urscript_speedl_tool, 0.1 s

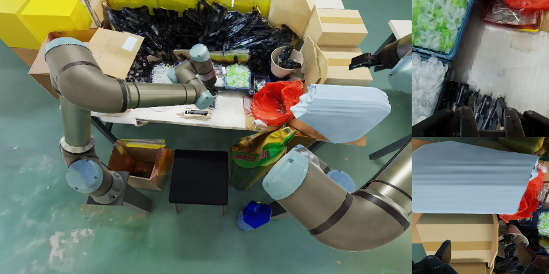R 554 548 542, 0 88 48, -100 -3 4, 88. L 39 880 696, 23 97 11, 18 7 -98, 33. Camera 972, -1 90 44, 100 1 0

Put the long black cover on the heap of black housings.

speedl(in_tool([0.000, 0.000, 0.000, 0.00, 0.00, 0.00]), a=5) # right
rq_move(0) # right
speedl(in_tool([-0.246, 0.168, 0.040, -0.24, -0.57, 0.52]), a=5) # left
rq_move(159) # left
